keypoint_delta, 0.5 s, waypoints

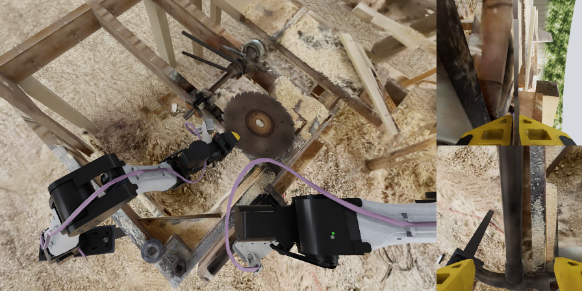R 137 540 -30, -7 99 -7, -68 0 73, 63. L 91 659 229, 79 23 57, 19 -97 13, 2. Camera 722, 5 96 29, 100 -5 0

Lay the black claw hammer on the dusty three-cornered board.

R501498500496501503502500497 L535387525488554492484543489
